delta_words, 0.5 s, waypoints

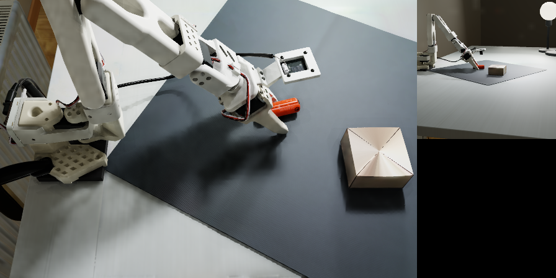R 86 462 321, 64 76 14, -22 0 98, 36. Camera 476, 0 85 52, 100 0 0

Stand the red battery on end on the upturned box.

R right 6 up 15 away 6 tipnear 6 tipleft 33 open 4
